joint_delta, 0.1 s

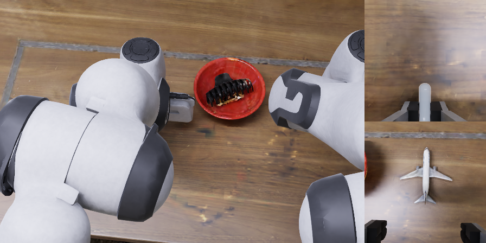R joints 30 23 -26 -128 20 154 33, 571 -226 135, 13 0 -99, 0 -100 0, 78. L joints -22 40 11 -116 -17 155 -133, 577 153 15, 0 0 -100, 0 100 0, 10. Camera 3 25 1135, 46 4 -89, 9 -100 0

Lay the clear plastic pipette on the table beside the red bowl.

R500500500500500500500501 L501500499501500500500495
